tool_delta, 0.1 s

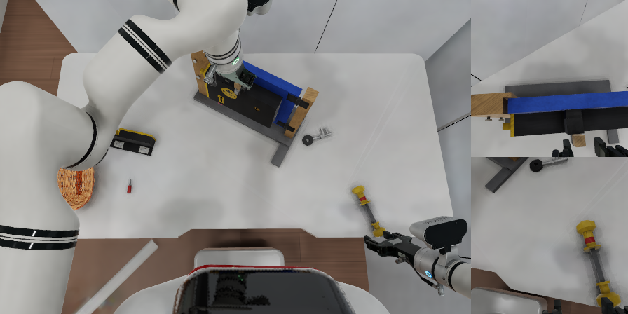R 373 777 -9, -22 93 30, 96 16 23, 51. L 7 569 320, 13 97 22, 88 -1 -48, 32. Camera 872, 1 97 25, 100 -1 0

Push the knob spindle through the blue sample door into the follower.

R472540490490491483501 L500500500500500500501
